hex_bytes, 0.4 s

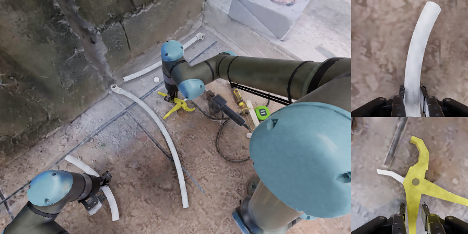R -8 711 403, 0 100 -1, -46 0 -89, 27. L -291 713 -1, 0 100 0, -75 0 -66, 25. Camera 752, 0 92 39, 100 0 0

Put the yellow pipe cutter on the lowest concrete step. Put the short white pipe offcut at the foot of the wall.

8778A939C800800800FFF48284162D875771262FFF
